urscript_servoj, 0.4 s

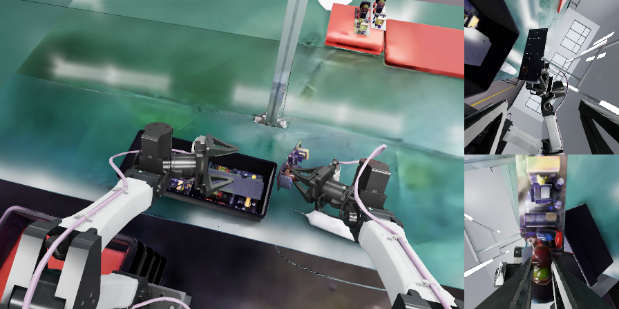R joints 1 90 47 -1 -52 68, 364 -91 162, 42 80 -43, -44 -23 -87, 22. L joints 0 86 41 15 67 -90, 334 73 209, 33 -93 -19, 50 0 86, 87. Camera 53 4 814, 45 11 -89, 23 -97 0
servoj([0.0199, 1.5687, 0.8160, -0.0191, -0.9152, 1.1910]) # right
rq_move(194) # right
servoj([-0.0026, 1.4976, 0.7091, 0.2570, 1.1777, -1.5692]) # left
rq_move(7) # left

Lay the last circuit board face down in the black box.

servoj([0.1390, 1.5160, 0.6839, 0.4968, -1.1726, 1.7684]) # right
rq_move(255) # right
rq_move(3) # left
